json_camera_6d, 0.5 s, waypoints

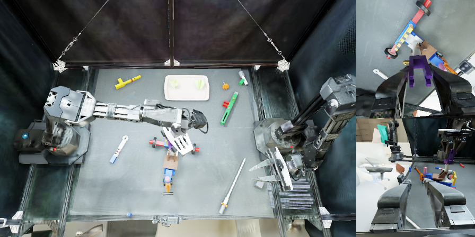R 262 195 777, -98 15 -14, -19 -90 40, 20. L -22 98 835, -5 43 90, 52 78 -35, 34. Camera 974, 2 -41 -91
{"right": {"position": [0.262, 0.195, 0.777], "rotation": [0.066, -0.419, -0.905, -0.192, -0.896, 0.401], "gripper": 0.020}, "left": {"position": [-0.022, 0.098, 0.835], "rotation": [0.852, -0.452, 0.265, 0.521, 0.780, -0.347], "gripper": 0.034}}

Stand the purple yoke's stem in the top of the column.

{"right": {"position": [0.261, 0.195, 0.777], "rotation": [0.066, -0.419, -0.906, -0.195, -0.896, 0.400], "gripper": 0.020}, "left": {"position": [-0.023, 0.104, 0.840], "rotation": [0.851, -0.451, 0.269, 0.522, 0.776, -0.353], "gripper": 0.000}}
